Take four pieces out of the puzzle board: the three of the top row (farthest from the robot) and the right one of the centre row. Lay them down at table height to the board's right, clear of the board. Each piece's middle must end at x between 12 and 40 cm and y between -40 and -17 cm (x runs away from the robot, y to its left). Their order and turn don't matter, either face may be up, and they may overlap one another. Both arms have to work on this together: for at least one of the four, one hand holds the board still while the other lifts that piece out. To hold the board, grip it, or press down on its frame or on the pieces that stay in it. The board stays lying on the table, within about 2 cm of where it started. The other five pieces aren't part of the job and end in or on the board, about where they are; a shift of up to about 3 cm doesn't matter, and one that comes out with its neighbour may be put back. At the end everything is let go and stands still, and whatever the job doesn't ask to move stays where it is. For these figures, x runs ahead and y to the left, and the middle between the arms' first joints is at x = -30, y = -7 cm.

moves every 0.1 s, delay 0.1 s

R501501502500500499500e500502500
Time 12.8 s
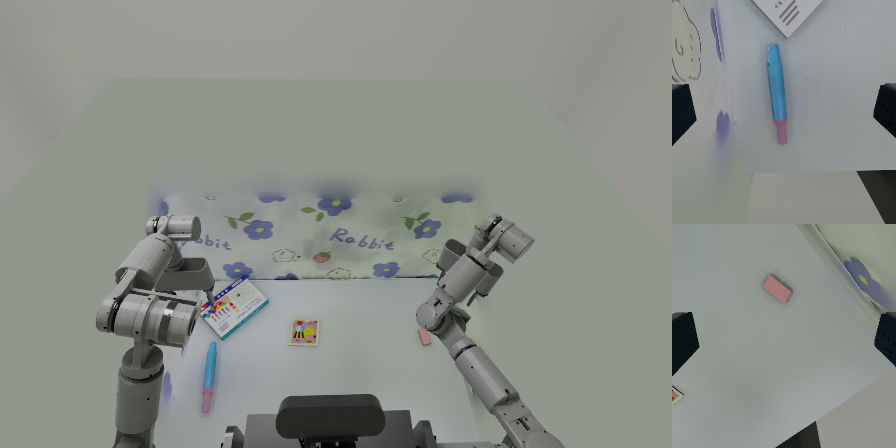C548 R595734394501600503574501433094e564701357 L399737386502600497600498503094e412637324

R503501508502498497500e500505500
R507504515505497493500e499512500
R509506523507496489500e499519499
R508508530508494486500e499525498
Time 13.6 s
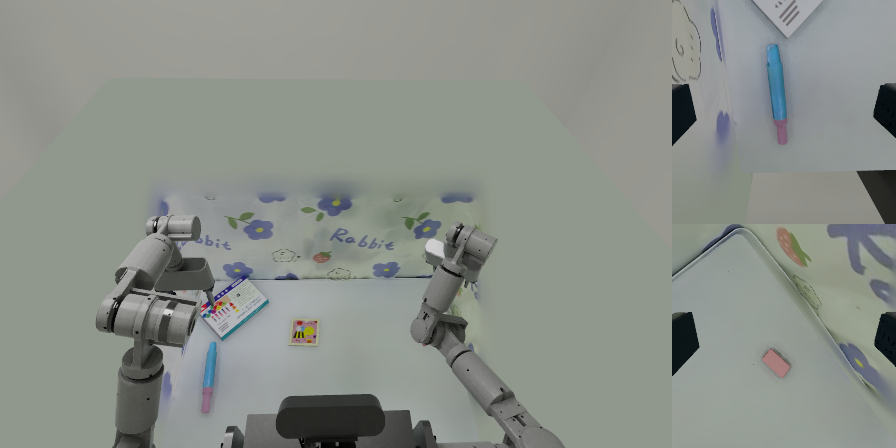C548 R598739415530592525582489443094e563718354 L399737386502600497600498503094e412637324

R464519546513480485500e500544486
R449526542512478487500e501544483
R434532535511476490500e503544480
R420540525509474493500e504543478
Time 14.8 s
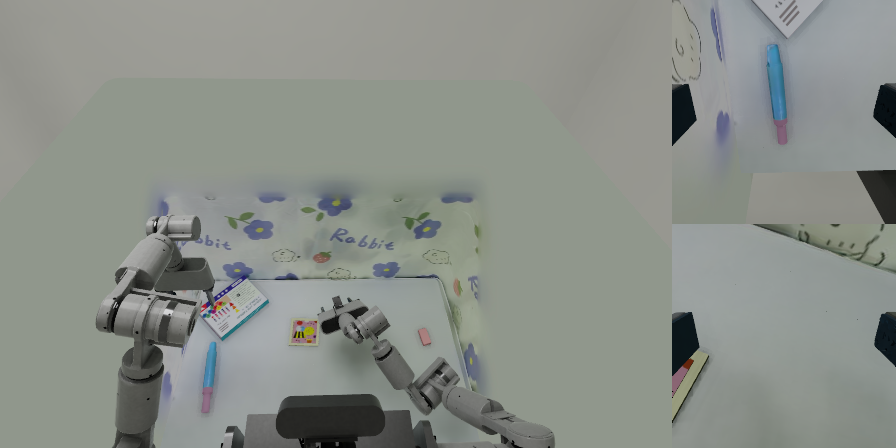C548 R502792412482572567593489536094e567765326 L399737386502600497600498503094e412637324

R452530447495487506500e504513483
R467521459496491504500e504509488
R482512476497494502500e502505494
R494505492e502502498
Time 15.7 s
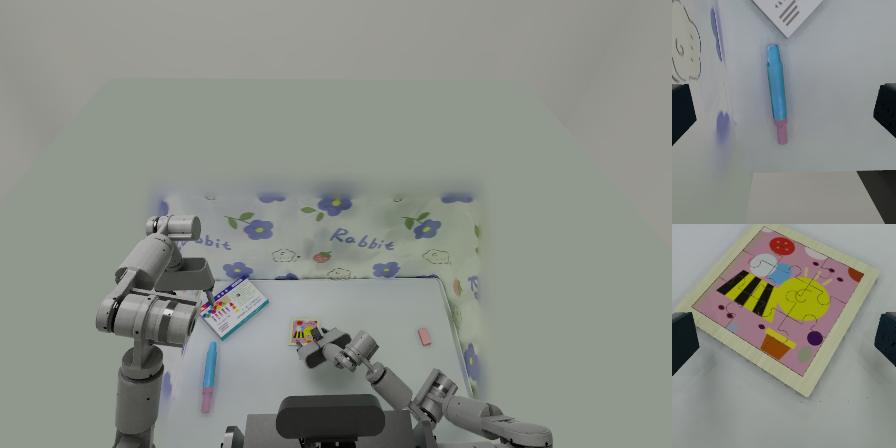C548 R483803391465574557585500552094e569770319 L399737386502600497600498503094e412637324

R502500499502500501460
R502501498501500501460
R502502499501500500460e510500506
R502501499502500501460e511499508
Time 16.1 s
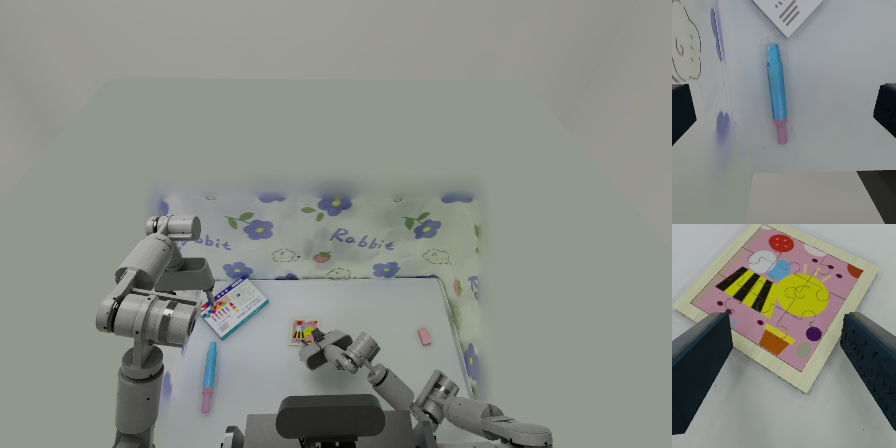C548 R484804390464573558585501552050e570771318 L399737386502600497600498503094e412637324

R503500500502500501464
R502500500501500500477
R501500499501500500490
R502501498502500501500
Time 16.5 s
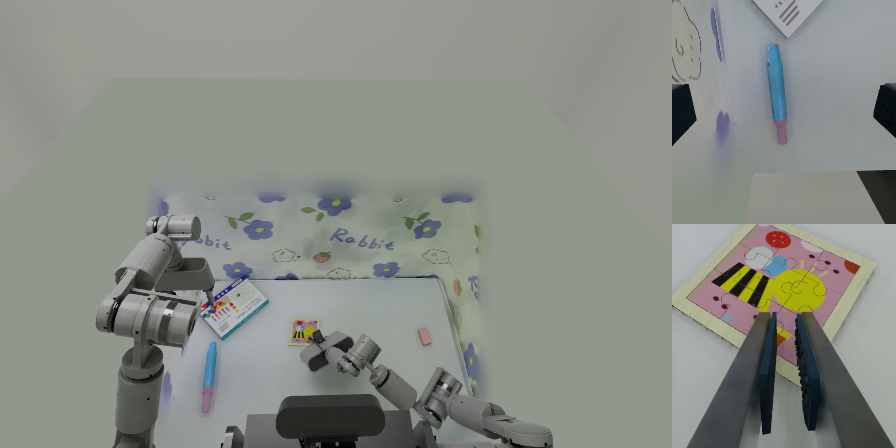C548 R484804390464572559585500552008e573771320 L399737386502600497600498503094e412637324

R502501498e510501503
R502501499501500501500e510500505
R502500500502500501500
R503501499
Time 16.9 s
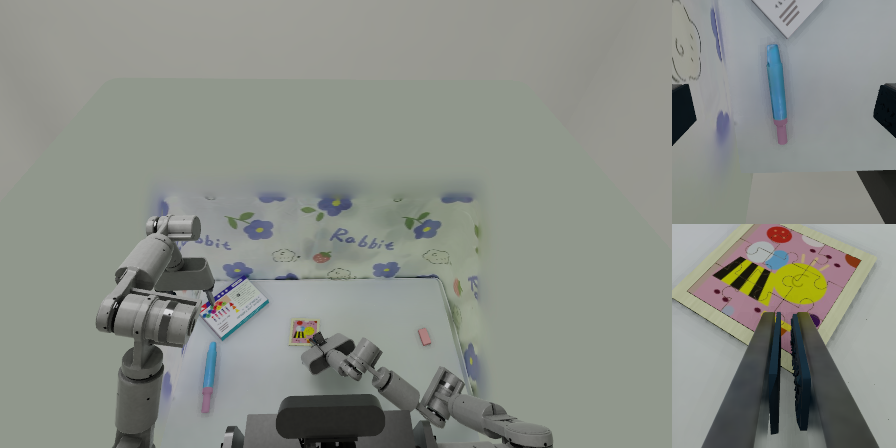C548 R485805389462570561585501552005e576772320 L399737386502600497600498503094e412637324

R502501499
R502501499502500500500
R502501499
R502501499501500501500e509500504
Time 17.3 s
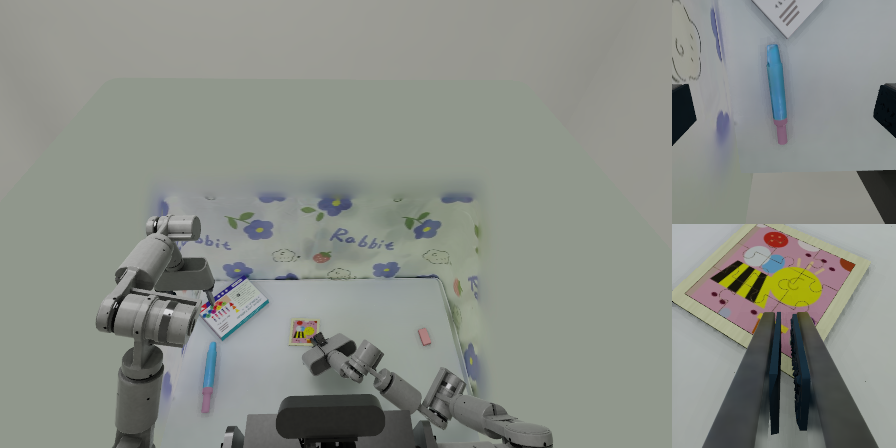C548 R486805389462568562585500552005e578773320 L399737386502600497600498503094e412637324

R502501499501500502500e510500504
R502501499502500501500
R502501498
hold
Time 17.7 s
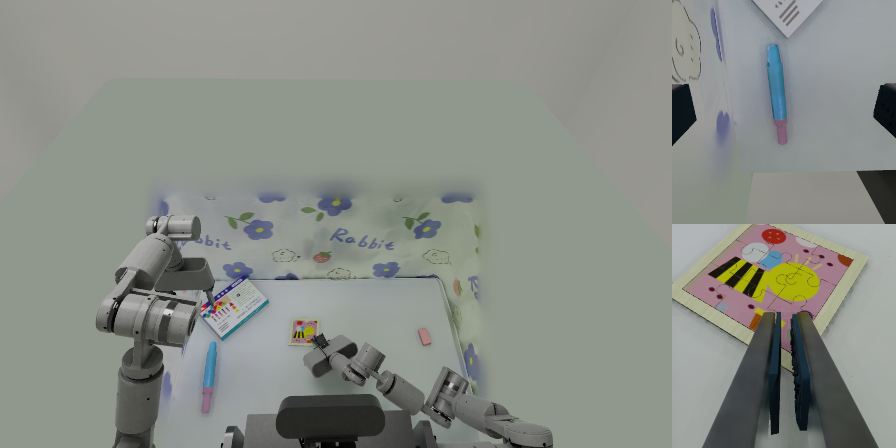C548 R486805389461567563585500552005e580773320 L399737386502600497600498503094e412637324

R501501499501500500500
R501501499502500501500
R502502499e508500502
R502502499e507499504
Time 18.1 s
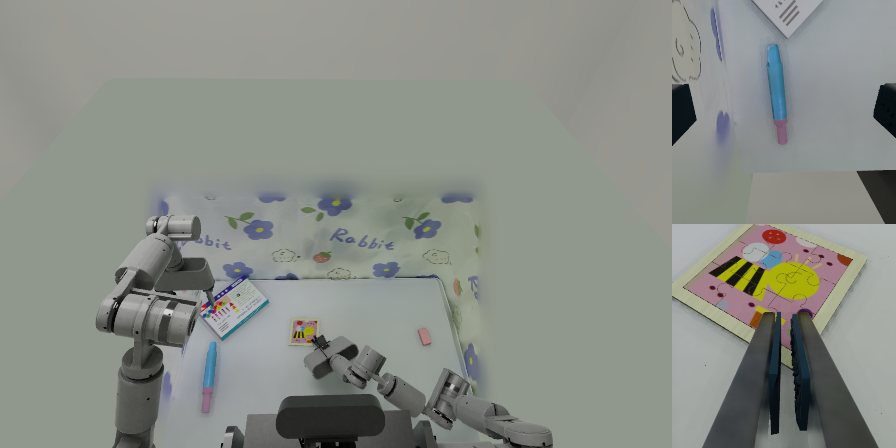C548 R487806388461566564586501552005e581774320 L399737386502600497600498503094e412637324

R502501500501499500500
R501501499502500501500
R501501499
R501501500
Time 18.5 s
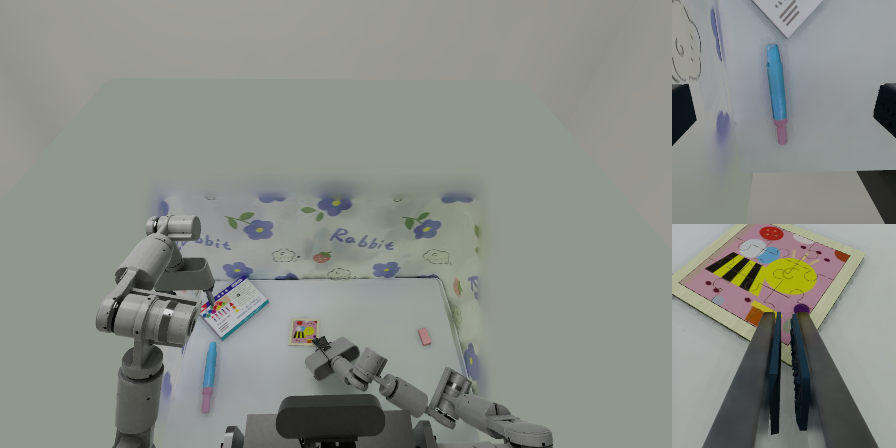C548 R487806388460564566585500552005e583774320 L399737386502600497600498503094e412637324

R501502500
R501502499
R501502499
R501503499e504498504
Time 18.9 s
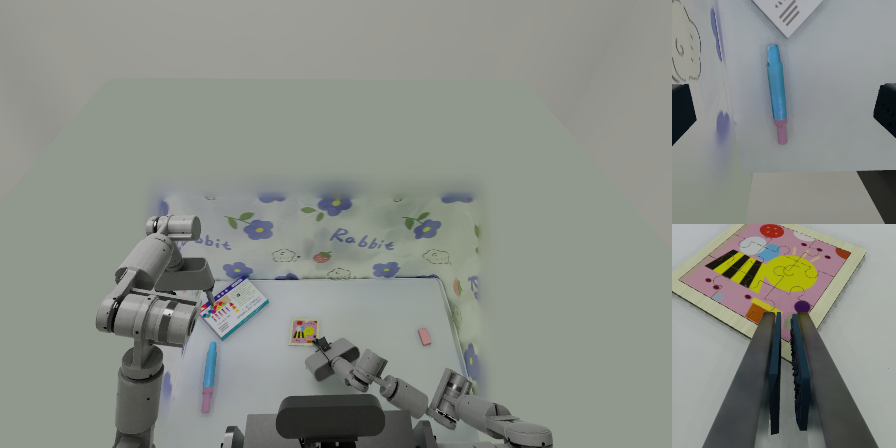C548 R487807388460564566585500552005e584774320 L399737386502600497600498503094e412637324

R501502499e504498505
R501502500
R501502499
R501502499
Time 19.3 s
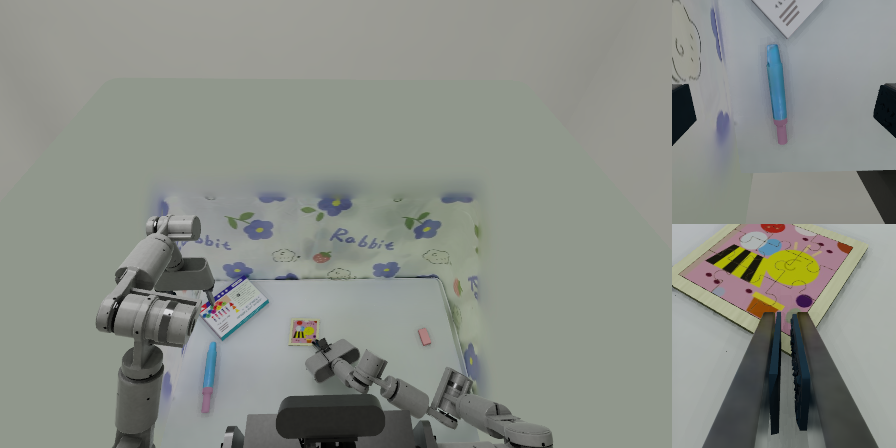C548 R487807388459563566585500552005e585774320 L399737386502600497600498503094e412637324

R501503499
R501503500
R502503499
R500500500
